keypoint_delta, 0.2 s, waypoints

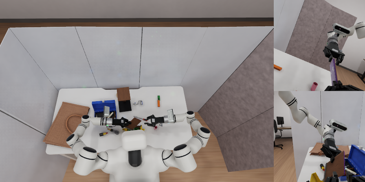R 89 1182 396, -97 24 -2, -2 0 100, 24. L -28 1204 394, 98 20 3, 11 -42 -90, 4. Camera 1395, 2 87 49, 100 -2 0

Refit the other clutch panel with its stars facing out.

R494498501498493495498493504 L500500501500496507500502493
